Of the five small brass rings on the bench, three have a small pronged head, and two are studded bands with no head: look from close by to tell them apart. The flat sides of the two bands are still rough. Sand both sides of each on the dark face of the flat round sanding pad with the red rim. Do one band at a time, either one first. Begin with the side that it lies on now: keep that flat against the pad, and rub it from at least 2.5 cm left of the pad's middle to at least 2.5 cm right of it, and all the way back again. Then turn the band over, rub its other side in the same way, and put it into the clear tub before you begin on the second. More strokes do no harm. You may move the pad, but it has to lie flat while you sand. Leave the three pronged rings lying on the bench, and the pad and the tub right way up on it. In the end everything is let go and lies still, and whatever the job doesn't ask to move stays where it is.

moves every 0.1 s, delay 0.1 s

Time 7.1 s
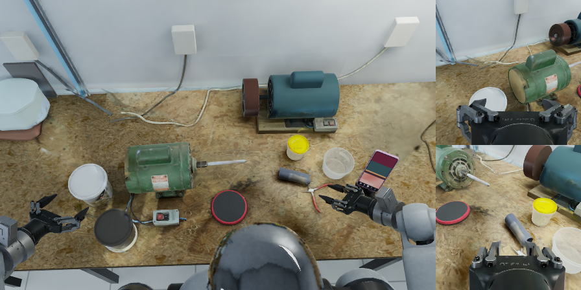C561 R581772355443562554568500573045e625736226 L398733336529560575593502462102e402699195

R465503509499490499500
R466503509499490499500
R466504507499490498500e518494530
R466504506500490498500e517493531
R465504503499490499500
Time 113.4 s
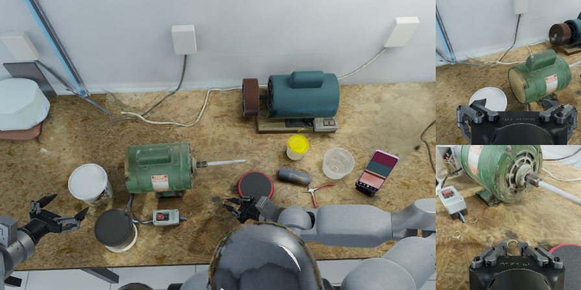C561 R504794356436561547560500580021e635714307 L398733336529560575593502462102e402699195

R519499520
R520500523501502500500
R521501523501503500500
R520503521500503501500
R519503520
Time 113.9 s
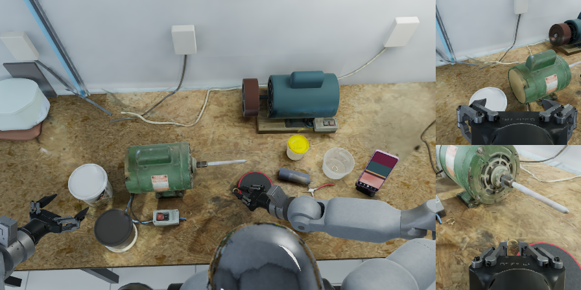C561 R512793366437560550562500578021e638710304 L398733336529560575593502462102e402699195

R514503514
R511503512501502500500
R509503510
R510505509
R509504508
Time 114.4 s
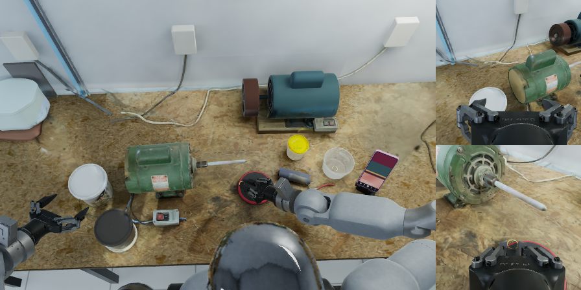C561 R518795372438559552564500577021e640708303 L398733336529560575593502462102e402699195

R507502507
R505503503
R503505500
R503507498
R503509497
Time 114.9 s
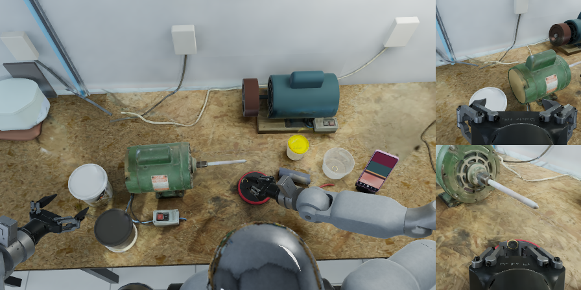C561 R520795375438558552564500577021e640708303 L398733336529560575593502462102e402699195

R502509497
R501506497
R500504497
R500504497
R500504497
R500504497
R500504497
R500504497
R500503497
R501503498
R501503498
R500503498
R500503498
R501503498
R501503498
R500503498
R500503498
R501503498
R504502498499503500500
R507501499500505500500
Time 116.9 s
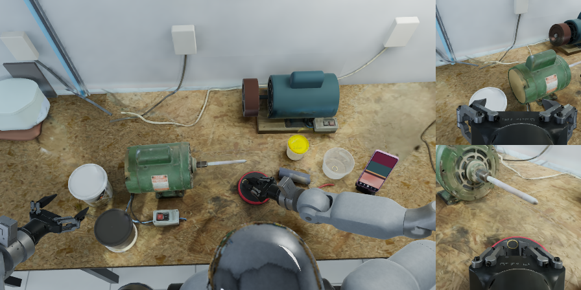C561 R521797375438558553565500576021e640708302 L398733336529560575593502462102e402699195

R512501500500506500500
R517501502500506500500
R520501504500507500500
R521501505500508499500
R522501506500508499500
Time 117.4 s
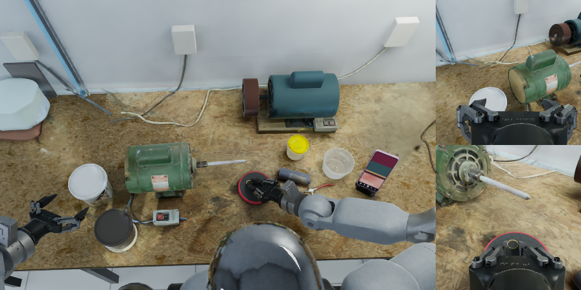C561 R526797374443557559572501569021e642708299 L398733336529560575593502462102e402699195

R522501506500507499500
R522501507501507499500
R523501507501508499500
R523501507501507500500
R523501507500506500500
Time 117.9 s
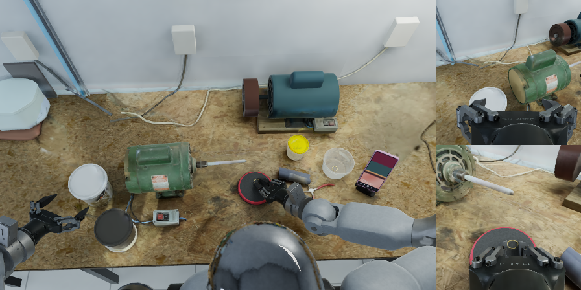C561 R533797375448556564578501562021e643708296 L398733336529560575593502462102e402699195

R522502507500508499500
R523501508501510499500
R518501506501511499500
R514501505501511499500
R505502501500511499500
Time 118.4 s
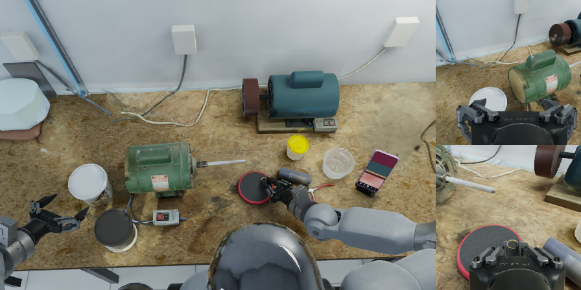C561 R538797377457556571586501552021e644709294 L398733336529560575593502462102e402699195

R501502498500513499500
R497501495500511500500
R493502491500509501500
R489502488499506501500
R485502486499502501500
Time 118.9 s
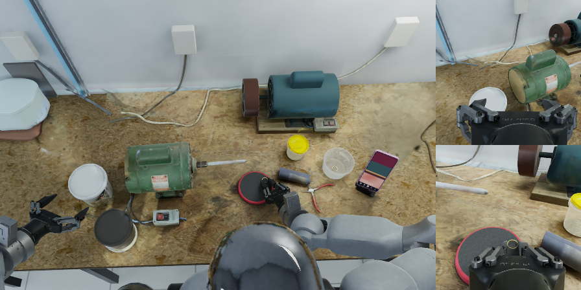C561 R539797377472554579594499534021e640716297 L398733336529560575593502462102e402699195

R483502485
R483502485
R484502484
R484502485
R485502485500499501500
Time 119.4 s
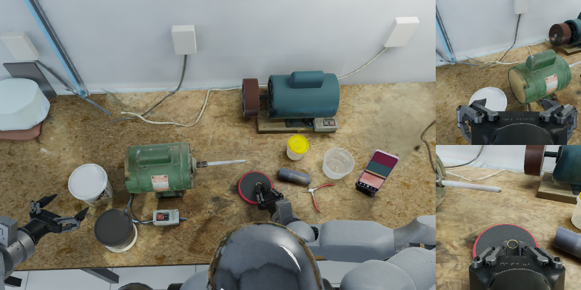C561 R533797371473554580595499532021e636721299 L398733336529560575593502462102e402699195

R485502485
R486502485
R485502485
R485502485
R485502486500499501500
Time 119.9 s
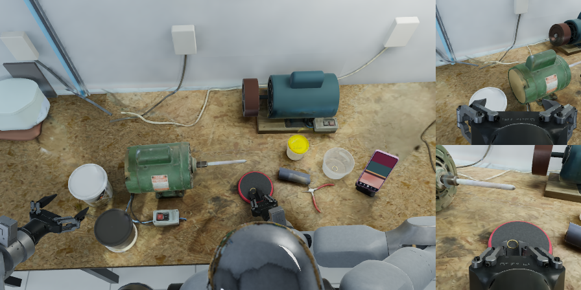C561 R527797366473553580595499532021e633725299 L398733336529560575593502462102e402699195

R486502486
R489502488
R491502490
R493502492
R494502493
